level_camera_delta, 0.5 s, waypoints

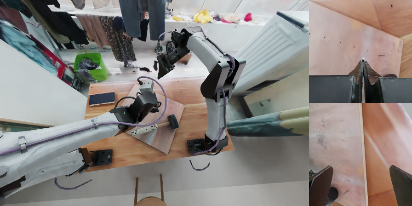R 66 440 378, -69 70 -14, 41 55 73, 87. L 39 461 196, 45 53 72, 87 -45 -21, 1. Camera 565, 5 92 39, 100 -5 0

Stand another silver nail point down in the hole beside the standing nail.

R500500500500500500500 L534504507542539504499
